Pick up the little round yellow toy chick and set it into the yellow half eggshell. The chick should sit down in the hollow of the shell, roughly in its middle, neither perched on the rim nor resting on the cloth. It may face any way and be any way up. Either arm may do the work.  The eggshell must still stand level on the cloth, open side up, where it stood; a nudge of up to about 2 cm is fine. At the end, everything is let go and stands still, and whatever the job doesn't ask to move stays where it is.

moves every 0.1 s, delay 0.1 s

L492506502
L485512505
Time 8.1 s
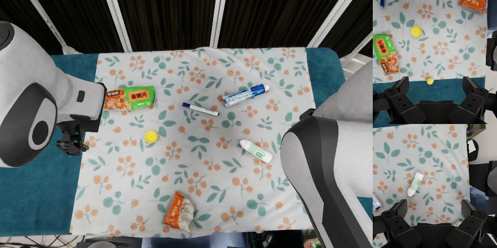C568 R567646289501600497490497401085e554560173 L441643303500600502491502400085e430560183

L475523508500500500492
L466533511499501500492
L469534509499501500494
L469538509499501500494
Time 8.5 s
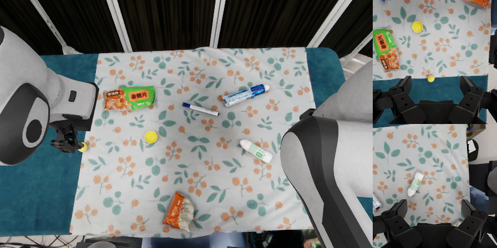C568 R567646289501600497490497401085e554560173 L435647304500600503492503400077e431559185

L470540510499501501494
L469542510499501501495
L468545510499502501495
L468547510499502501495
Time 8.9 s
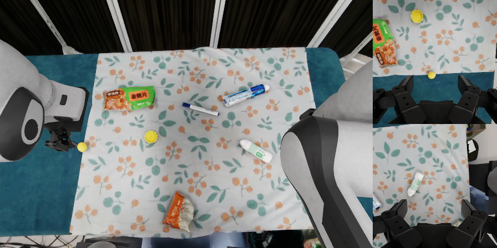C568 R567646289501600497490497401085e554560173 L427656307501600502493502400070e431557192

L469547510
L470549509499501501495
L472550508498501501495
L473551508
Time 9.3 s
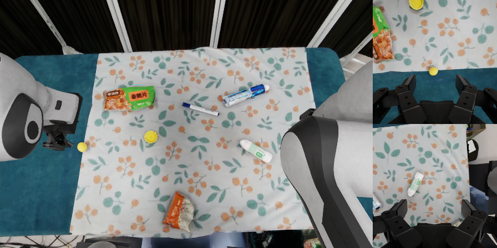C568 R567646289501600497490497401085e554560173 L419667310500600502493502400064e430554200

L474552507498502501496
L475553507
L477554506
L480552504
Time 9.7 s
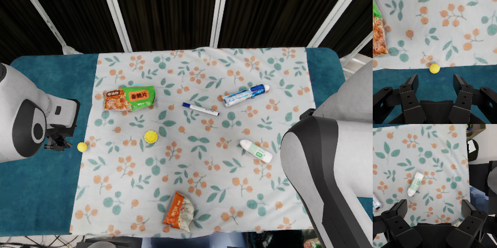C568 R567646289501600497490497401085e554560173 L411681312500600501493501400056e429552215

L484548503
L488541503
L491534502
L494528503
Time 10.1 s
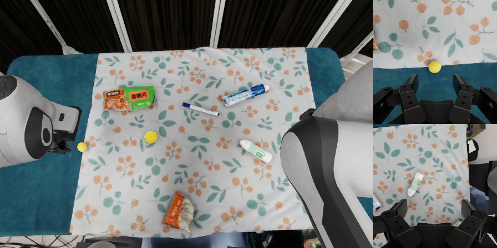C568 R567646289501600497490497401085e554560173 L407692313499600501492501400056e428553227

L495523503
L496519503
L496517503
L496516503
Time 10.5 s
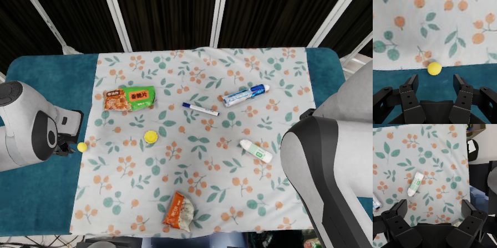C568 R567646289501600497490497401085e554560173 L406698313499600500492500400056e428554234

L496514503
L497514503
L497515503
L497513503
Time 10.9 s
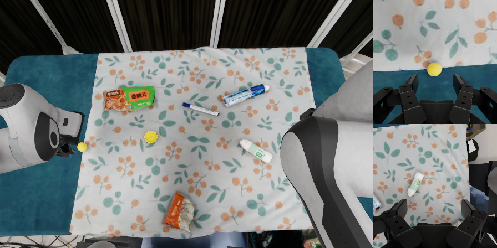C568 R567646289501600497490497401085e554560173 L406701313499600500492500400056e428554237

L498511503
L498508503
L498507503
L499506503
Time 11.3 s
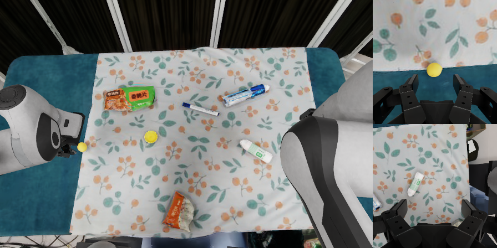C568 R567646289501600497490497401085e554560173 L406702313499600500492500400056e428555239

L499506503
L499506502
L499505501
L500503501
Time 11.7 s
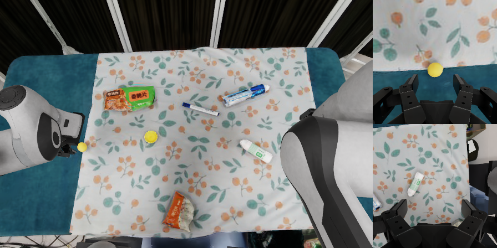C568 R567646289501600497490497401085e554560173 L405703314500600500491500400056e428555240

hold
hold
hold
hold
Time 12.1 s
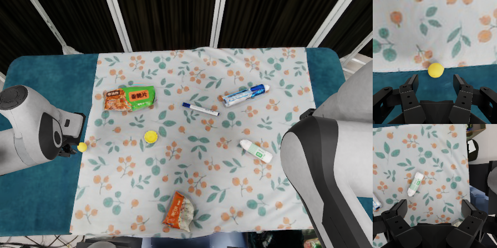C568 R567646289501600497490497401085e554560173 L405704314500600500491500400056e428555241

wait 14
L501500498
L501500498
L500509498
L500516498
L499517499
L498521501
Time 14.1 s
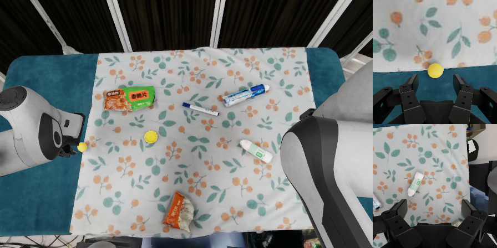C568 R567646289501600497490497401085e554560173 L406704313500600500492500400056e428555242

L498523502
L499523503
L500522503
L500520504
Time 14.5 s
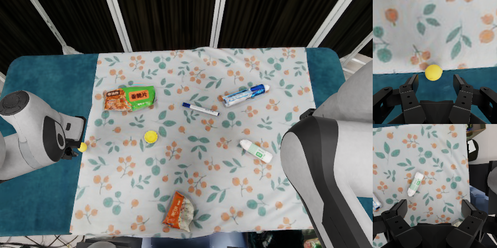C568 R567646289501600497490497401085e554560173 L405708313500600500492500400056e428556245

L499519505
L499517505
L498516506
L498514506
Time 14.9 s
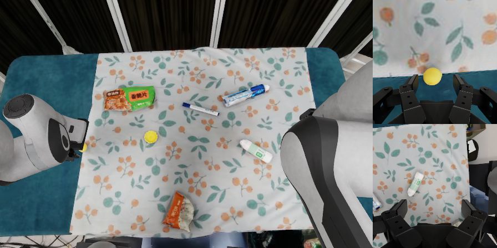C568 R567646289501600497490497401085e554560173 L406712312500600500492500400056e428558249

L497512506
L497510507
L496509507500500500491
L496508507500500500491
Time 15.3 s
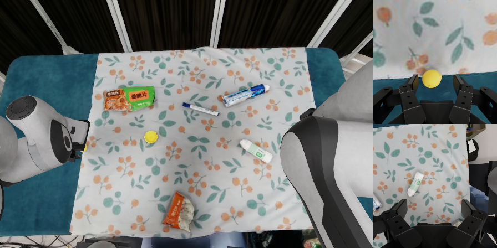C568 R567646289501600497490497401085e554560173 L406713312500600500492500400055e428559251

L496508507500501500489
L496508506500501501495
L498506505499500501460
L499504503499500500460
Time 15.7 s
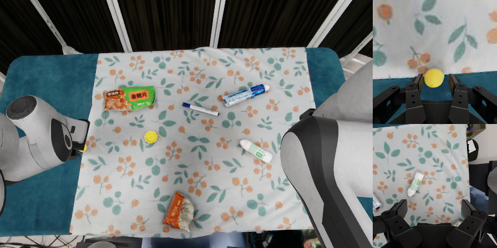C568 R567646289501600497490497401085e554560173 L405714313500600500491500400040e427559252

L500501502500500500461
L500500500500500500469
L500500498500500500469
L500500498500500500469
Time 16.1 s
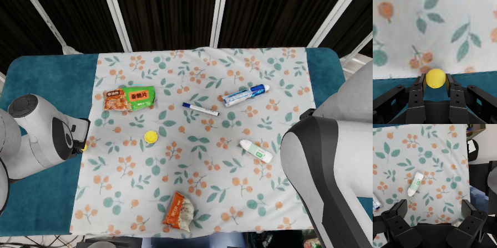C568 R567646289501600497490497401085e554560173 L405715314500600500491500400031e427560253

L500500498
L500500498
L500500498
L500500498
L501500498
L501500498
L501500498
L500500498
L501500498
L501500498
L501500498
L501500498
L501489498
L501478498
L508461499
L514445500
L528443502
L539447502
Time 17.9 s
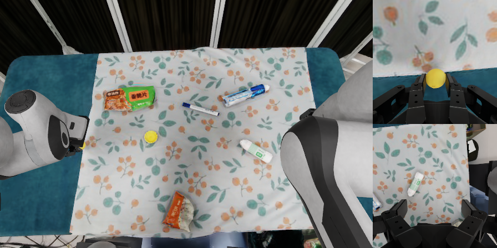C568 R567646289501600497490497401085e554560173 L406709315499600500490500400031e428558248

L546455500
L537468498
L538477498
L540483499
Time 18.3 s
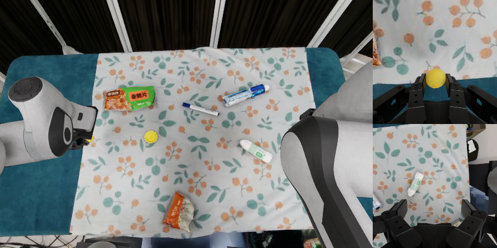C568 R567646289501600497490497401085e554560173 L417698317500600502490502400031e430554236

L545485501
L537487500
L539488501
L540488503
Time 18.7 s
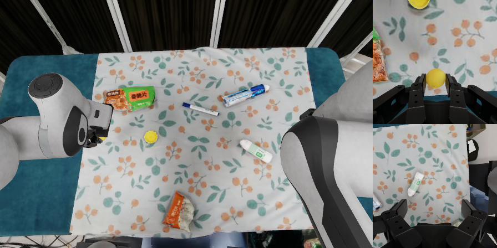C568 R567646289501600497490497401085e554560173 L429697318500600502490502401031e432554235

L545489504
L537489505
L539491507
L540494508498498500490
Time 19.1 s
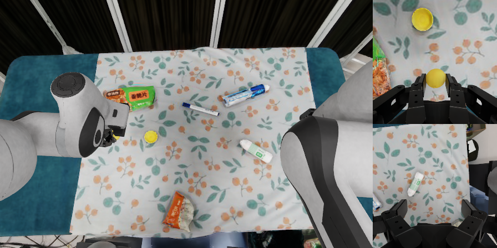C568 R567646289501600497490497401085e554560173 L441696319500600502489502401031e434554235

L545496509498498500490
L538498509497498500490
L538501509497498500490
L534503509497497500490
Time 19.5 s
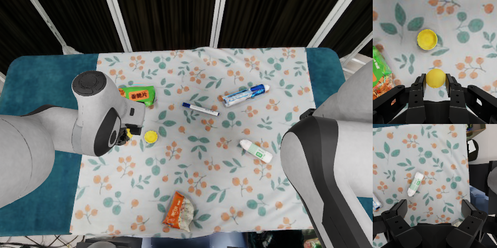C568 R567646289501600497490497401085e554560173 L450696320500600502489502401031e436554236

L532504509497497500490
L529503509498497500490
L525504509498498500490
L521504509
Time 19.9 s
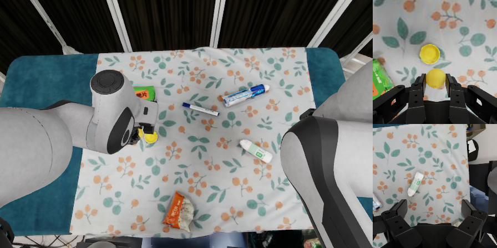C568 R567646289501600497490497401085e554560173 L460698321500600501490501401031e439555240

L518503509
L516503509
L515502509
L513500509
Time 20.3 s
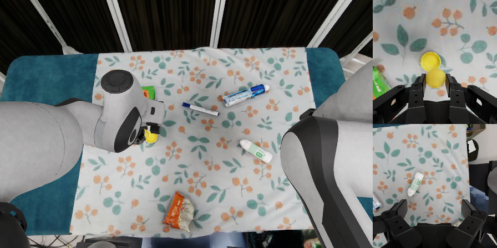C568 R567646289501600497490497401085e554560173 L463700321500600500489500401031e440556243

L511501509
L510503509
L509502509
L508501508
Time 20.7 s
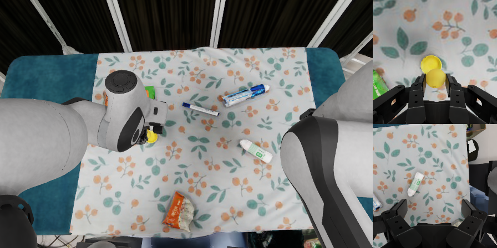C568 R567646289501600497490497401085e554560173 L465702321500600499489499401031e441557245

L507499508
L507497508
L507496508
L507495508
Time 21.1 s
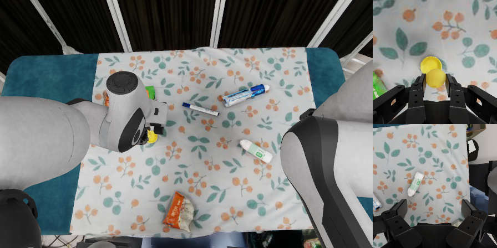C568 R567646289501600497490497401085e554560173 L465703321500600499490499401031e441557246

L506496507
L503498504
hold
L497500500
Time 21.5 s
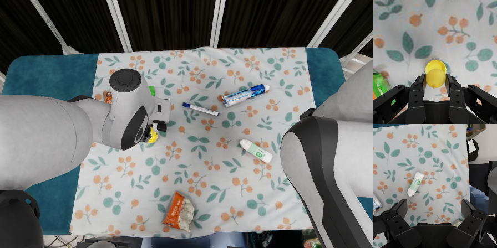C568 R567646289501600497490497401085e554560173 L468702323501600501491501400031e442557246

L496500499
L497500499
L498499499
hold
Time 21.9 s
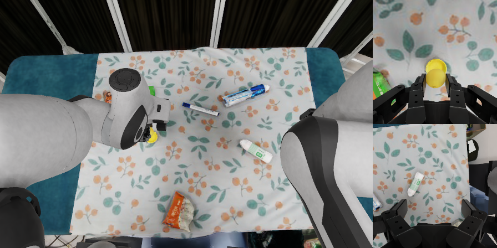C568 R567646289501600497490497401085e554560173 L467702324501600500492501400031e442557246

hold
hold
L499508499
L499515499
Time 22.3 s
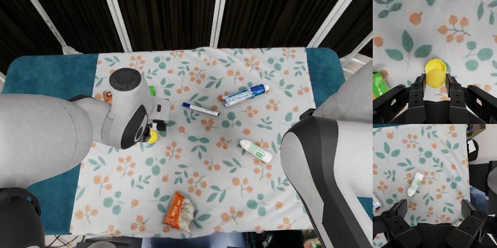C568 R567646289501600497490497401085e554560173 L467702323500600500492500400031e442557246

L499518499
L499520501
L500520504
L501518505
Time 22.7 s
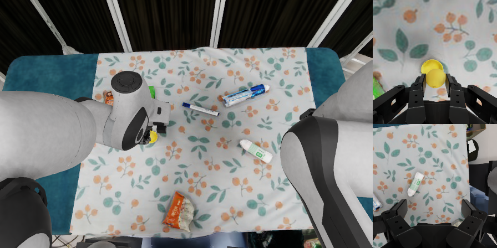C568 R567646289501600497490497401085e554560173 L467705322500600498492498400031e442558249

L501516506
L501511506
L501510506503501500490
L501510506503501500490
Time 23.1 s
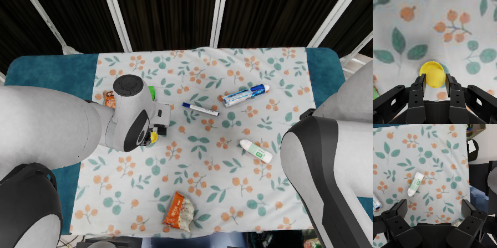C568 R567646289501600497490497401085e554560173 L467710322500600497492497400031e443560253

L501510505503500500490
L501509505503500500490
L501508505503500500490
L501506505503500500490
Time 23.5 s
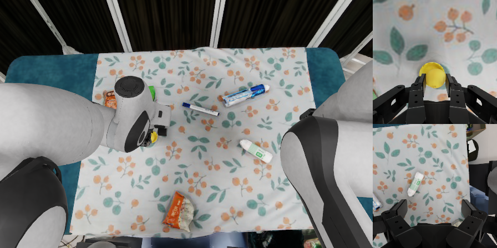C568 R567646289501600497490497401085e554560173 L466712322499600497491497400031e444561254

L501504505503500499490
L501503505503500499490
L501503505504500499490
L500503503
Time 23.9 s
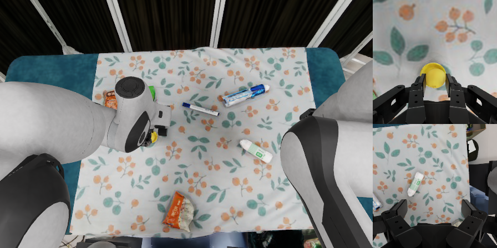C568 R567646289501600497490497401085e554560173 L467713322499600497491497400031e444561255

L500502501
L499501498
L498500497
L498499497
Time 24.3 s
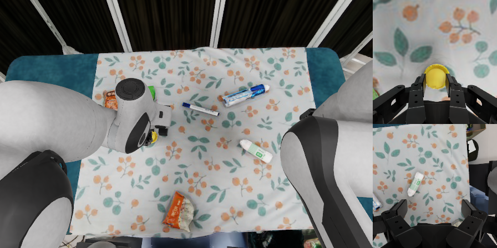C568 R567646289501600497490497401085e554560173 L467713324500600500491500400031e445562256

L498499498
L499498498
L499498499
L499498499
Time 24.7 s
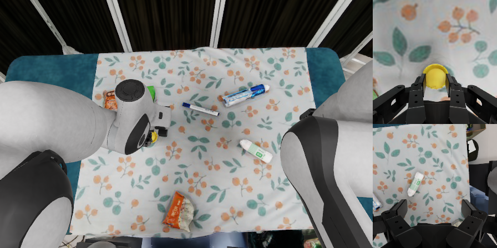C568 R567646289501600497490497401085e554560173 L467714323500600500491500400031e445562256

L500498499
L500498499
L501497499
L501497500
L501498499
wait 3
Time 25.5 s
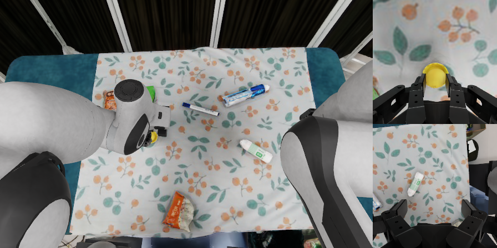C568 R567646289501600497490497401085e554560173 L467713323500600501491501400031e444562256

L500500500499500500519
L500500500499500500519
L500500500499500500519
L500500500499500500513
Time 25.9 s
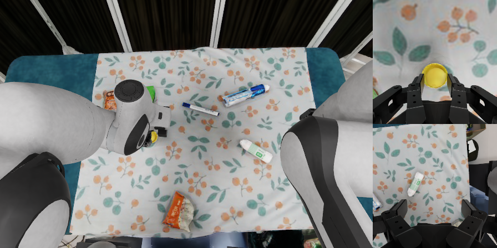C568 R567646289501600497490497401085e554560173 L467713323500600500491500400042e444562256

hold
hold
hold
hold
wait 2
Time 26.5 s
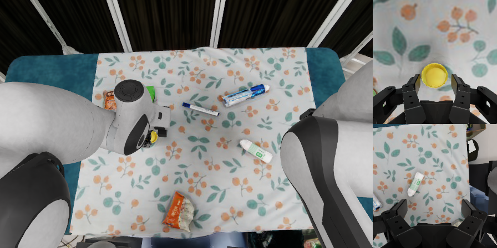C568 R567646289501600497490497401085e554560173 L467713323500600500491500400051e444562256

hold
L501500502
L501493502
L501487502
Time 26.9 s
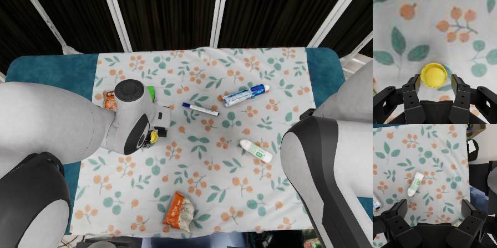C568 R567646289501600497490497401085e554560173 L467713323500600500491500400051e444562256

L500473501
L500461501
L500446500
L500436499
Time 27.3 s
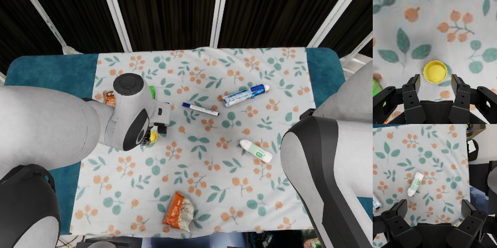C568 R567646289501600497490497401085e554560173 L467707323499600499491499400051e443559250

L500442498
L500452497
L500472496
L500489496
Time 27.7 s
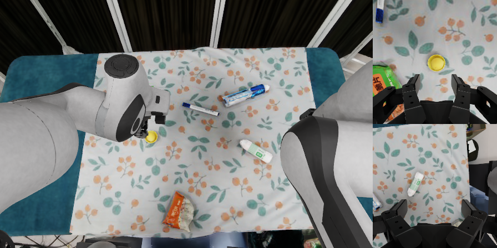C568 R567646289501600497490497401085e554560173 L467690324499600500492500400051e439554237

L500500496
L500505496
L499505497
L500504498
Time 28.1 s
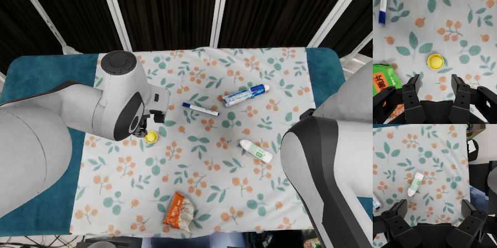C568 R567646289501600497490497401085e554560173 L467687323500600500491500400051e439554234

L500503500
L501502502
L501501503
L501501503
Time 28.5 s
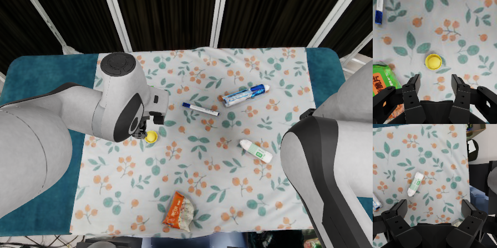C568 R567646289501600497490497401085e554560173 L466688322500600499491499400051e439554234

L501500503
L501500503
L501500503
L501500502
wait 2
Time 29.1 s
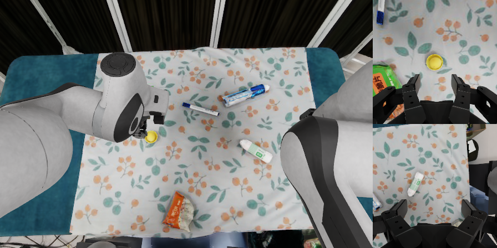C568 R567646289501600497490497401085e554560173 L467688323500600500491500400051e439554235

hold
hold
hold
hold
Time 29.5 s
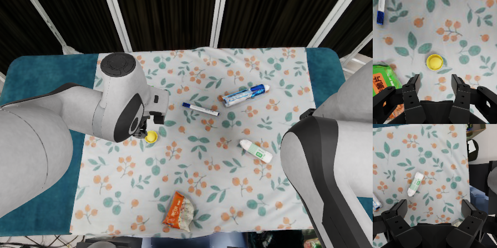C568 R567646289501600497490497401085e554560173 L467688323500600500491500400051e439554235

hold
hold
hold
hold
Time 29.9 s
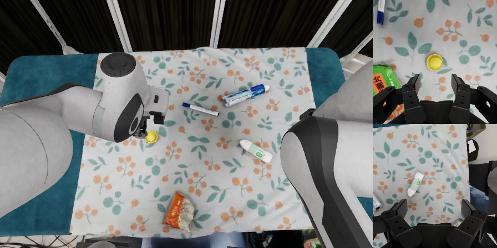C568 R567646289501600497490497401085e554560173 L467688323500600500491500400051e439554235

hold
hold
hold
hold
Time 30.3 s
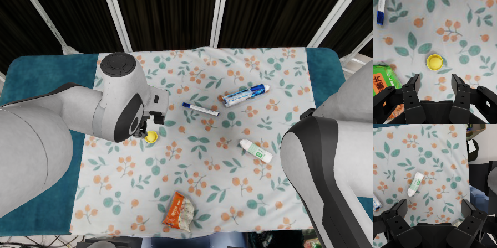C568 R567646289501600497490497401085e554560173 L467688323500600500491500400051e439554235

done
